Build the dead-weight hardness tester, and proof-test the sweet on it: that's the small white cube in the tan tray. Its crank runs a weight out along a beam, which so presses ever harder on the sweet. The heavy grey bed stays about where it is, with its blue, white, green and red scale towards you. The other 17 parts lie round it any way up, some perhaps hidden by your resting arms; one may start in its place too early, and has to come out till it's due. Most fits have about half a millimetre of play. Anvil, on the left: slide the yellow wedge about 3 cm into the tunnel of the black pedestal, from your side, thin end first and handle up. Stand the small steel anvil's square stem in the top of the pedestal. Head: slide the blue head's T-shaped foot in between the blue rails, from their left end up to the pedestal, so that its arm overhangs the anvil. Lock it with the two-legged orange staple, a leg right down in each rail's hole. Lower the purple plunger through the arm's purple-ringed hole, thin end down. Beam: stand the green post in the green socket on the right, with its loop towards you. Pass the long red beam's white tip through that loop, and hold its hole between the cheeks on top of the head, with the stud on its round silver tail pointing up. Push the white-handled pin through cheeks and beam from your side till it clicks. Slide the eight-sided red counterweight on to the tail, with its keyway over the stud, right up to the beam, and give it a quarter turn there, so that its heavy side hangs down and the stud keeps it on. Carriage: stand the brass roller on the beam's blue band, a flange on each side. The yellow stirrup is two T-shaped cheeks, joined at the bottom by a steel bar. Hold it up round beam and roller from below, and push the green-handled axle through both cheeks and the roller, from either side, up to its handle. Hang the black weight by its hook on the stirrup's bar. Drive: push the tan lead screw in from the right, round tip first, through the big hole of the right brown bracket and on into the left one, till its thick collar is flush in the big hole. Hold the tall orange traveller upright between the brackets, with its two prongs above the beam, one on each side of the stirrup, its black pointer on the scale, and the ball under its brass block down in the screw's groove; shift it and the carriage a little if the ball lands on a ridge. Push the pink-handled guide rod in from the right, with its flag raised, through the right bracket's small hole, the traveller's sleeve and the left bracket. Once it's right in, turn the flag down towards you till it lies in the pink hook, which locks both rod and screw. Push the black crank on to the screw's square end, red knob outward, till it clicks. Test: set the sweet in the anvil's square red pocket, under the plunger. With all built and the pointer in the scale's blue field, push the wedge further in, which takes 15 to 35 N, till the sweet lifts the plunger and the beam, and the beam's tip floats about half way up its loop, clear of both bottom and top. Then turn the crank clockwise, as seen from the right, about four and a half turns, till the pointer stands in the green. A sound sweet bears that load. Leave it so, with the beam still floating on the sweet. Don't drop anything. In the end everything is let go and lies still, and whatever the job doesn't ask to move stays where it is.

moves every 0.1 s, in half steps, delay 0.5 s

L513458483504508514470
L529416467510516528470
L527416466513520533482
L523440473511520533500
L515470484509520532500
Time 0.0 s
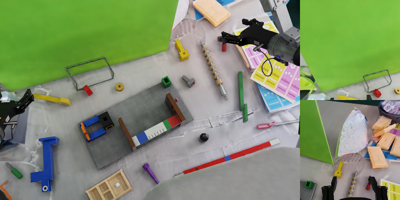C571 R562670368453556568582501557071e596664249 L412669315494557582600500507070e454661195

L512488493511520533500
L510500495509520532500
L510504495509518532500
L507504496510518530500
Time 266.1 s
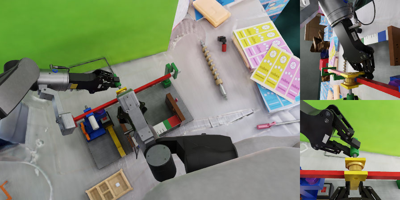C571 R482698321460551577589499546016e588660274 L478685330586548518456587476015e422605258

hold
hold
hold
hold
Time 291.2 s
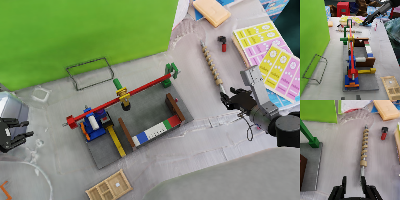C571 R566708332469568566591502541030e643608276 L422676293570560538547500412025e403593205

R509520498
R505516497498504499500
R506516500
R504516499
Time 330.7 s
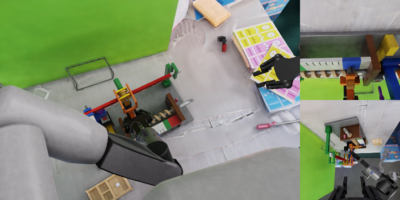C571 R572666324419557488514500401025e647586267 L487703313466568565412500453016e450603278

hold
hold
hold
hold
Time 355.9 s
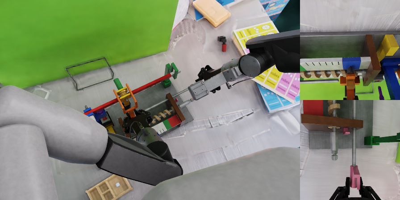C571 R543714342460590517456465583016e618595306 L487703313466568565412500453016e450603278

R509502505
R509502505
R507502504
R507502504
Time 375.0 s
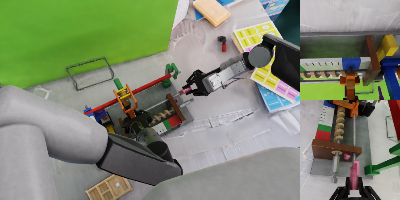C571 R531716336427567486454467583016e620635288 L487703313466568565412500453016e450603278

hold
R500500500
R497500497
R497498497
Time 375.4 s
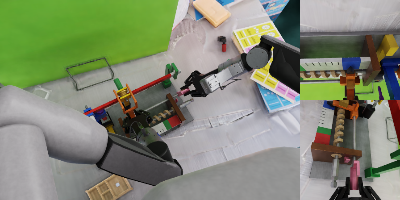C571 R529716335427567486454467583016e620636287 L487703313466568565412500453016e450603278

R497498497
R497498497
R497498497
hold
hold
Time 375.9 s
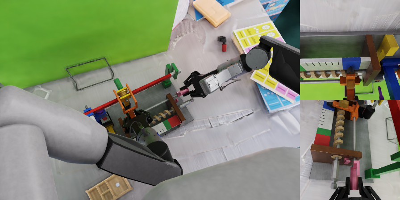C571 R529716334427567486455467583016e620636287 L487703313466568565412500453016e450603278

hold
R495500496
R491500495
R489500495
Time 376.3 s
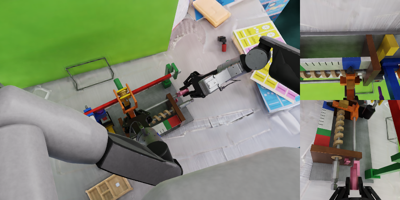C571 R529716334427567487455467583016e621636287 L487703313466568565412500453016e450603278

R491500495
R491500495
R492500493
R492500493
R490500493
R493500496
R495500496
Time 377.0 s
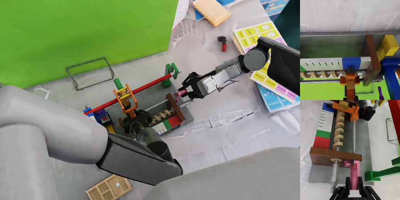C571 R527716334427567487455467583016e620636287 L487703313466568565412500453016e450603278

hold
hold
R495500496
R493500496
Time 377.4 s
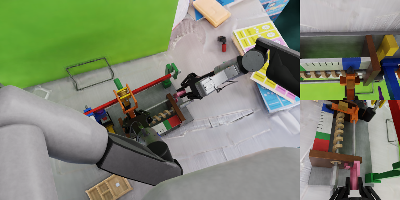C571 R526716333427567487455467583016e620636287 L487703313466568565412500453016e450603278

R491500495
R491500495
R495500496
hold
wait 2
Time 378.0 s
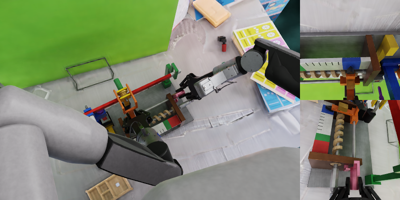C571 R525716333427567487455467583016e620636287 L487703313466568565412500453016e450603278

L500500500500500500514
L500500500500500500508
L500500500498500499505
L499502496
L497502495
L499502496
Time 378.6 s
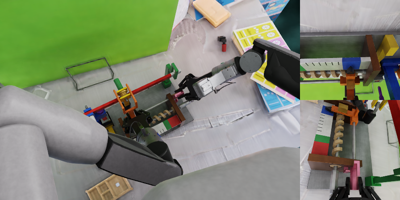C571 R524716332427567487455467583016e620636287 L487703313466568565412500453017e450603278

L499502496
L499502496
L499502496
L499502496
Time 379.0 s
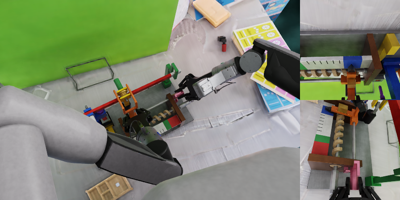C571 R524716332427567487455467583016e620636287 L487703313466568565412501453023e450603277

L499502496
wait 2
R500500500
R501500502
R502500501500500500514
R502500501500500500512
R501500502501500498509
R506504502
R506504502
R506504502
R506504502
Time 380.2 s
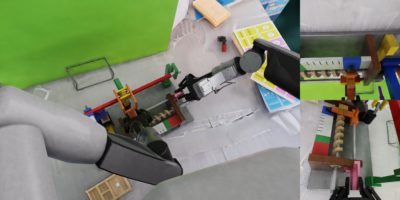C571 R524715332426566486455467583025e620636287 L487703313466569565412500453023e450603277

R506504502
R504504501
R504504501
R504502501
R504502501
R504502501
R504502501
R504502501
R504502501
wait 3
R507484498487500494500
R514466496476500489500
R510454503475502486500
R508450502475502486500
R501450502478500489500
R496452505481500492500
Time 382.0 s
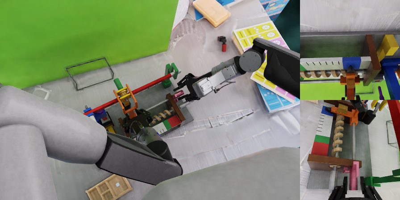C571 R525715331429568483453472584026e619636288 L487703313466569564412500453023e450603277

R482468499490502497500e493478523
R469484491e499480516
R480494482
R487494480
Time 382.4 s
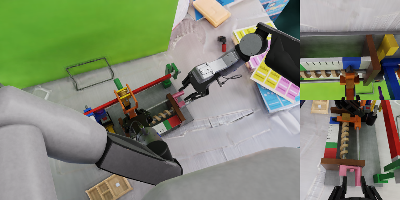C571 R529707329437571469451495587027e619633292 L487703313466569564412500453023e450603277

R497500476
R504504472
R507510475e516488496
R506514479e511488499
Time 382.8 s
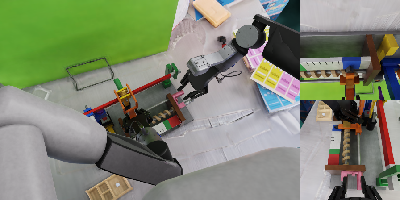C571 R526704327439571466452500588027e619630294 L487703313466569564412500453023e450603277

R501506490
R497504497
R495506496
R497510495
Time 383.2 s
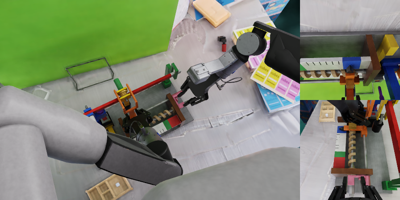C571 R527706321438571466452500588027e621629292 L487703313466569564412500453023e450603277

R496504499
R496504501
R496508501
R496506501
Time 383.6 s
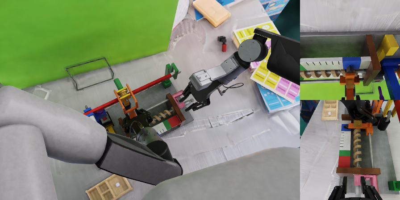C571 R529708319439571466452500588027e623628292 L487703313466569564412500453023e450603277

R494504500
R494510500
R494510500e493498508
R496508499e496496507
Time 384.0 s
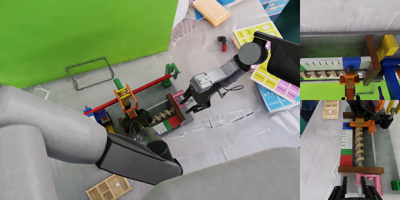C571 R530710318439571466452500588027e623628292 L487703313466569564412500453023e450603277

R502508499
R502508499
R502508499
R502508499
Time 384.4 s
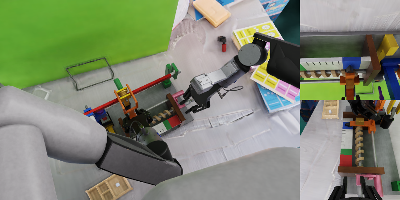C571 R528710318437570466452499588026e622628292 L487703313466569564412500453023e450603277

R502508499
R502508499
R502508499
R512488503
R519470508
R518454516
R509444519
R502464515
R495484511
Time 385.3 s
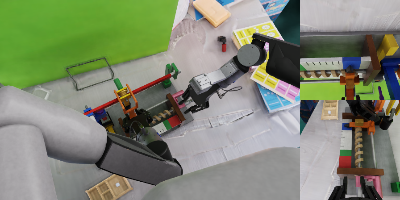C571 R529710318438571466452500588026e623627292 L487703313466569564412500453023e450603277

R492492506
R492492506
R492492506
R492492506
